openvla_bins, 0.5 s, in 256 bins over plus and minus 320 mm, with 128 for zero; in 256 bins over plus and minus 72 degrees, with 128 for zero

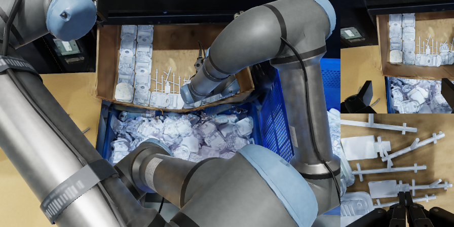R 244 -194 1184, 24 9 97, 8 -99 7, 3. L -222 -233 610, 2 5 100, 100 4 -2, 88. Camera 856, -3 -56 -83

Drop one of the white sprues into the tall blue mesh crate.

127 125 109 128 128 128 0 128 128 128 128 128 128 255
